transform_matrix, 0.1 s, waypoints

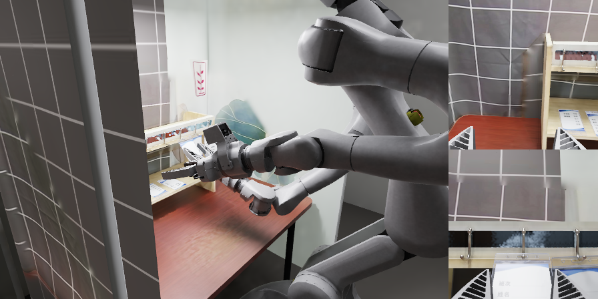R 497 22 289, 95 -9 30, -10 -100 0, 62. L 338 271 332, 93 2 -36, 1 -100 -2, 78. Camera -203 809 668, 54 -77 -34, -82 -58 0
right matrix: -0.299 -0.097 0.949 0.497 0.029 -0.995 -0.093 0.022 0.954 0.000 0.301 0.289; gripper: 0.062
left matrix: 0.364 0.011 0.931 0.338 -0.017 -1.000 0.019 0.271 0.931 -0.023 -0.364 0.332; gripper: 0.078

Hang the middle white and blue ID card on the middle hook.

right matrix: -0.297 -0.103 0.949 0.500 0.031 -0.995 -0.098 0.021 0.954 0.000 0.299 0.290; gripper: 0.059
left matrix: 0.365 0.012 0.931 0.337 -0.017 -1.000 0.019 0.270 0.931 -0.023 -0.365 0.331; gripper: 0.079
